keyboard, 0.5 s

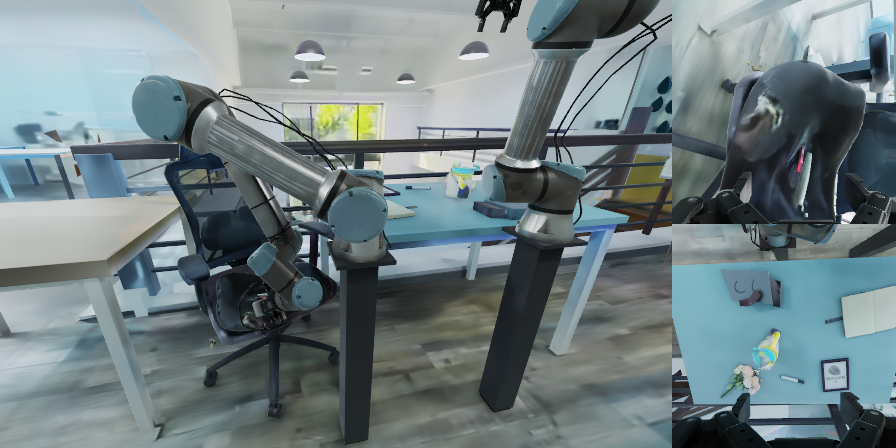R 558 -314 1140, -3 96 29, -98 3 -18, 87. L -226 543 745, -52 54 66, -33 -84 43, 88. Camera 350, 0 34 94, 100 0 0

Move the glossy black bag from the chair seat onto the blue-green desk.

L> d4 f22 s12 i11 q2 j8
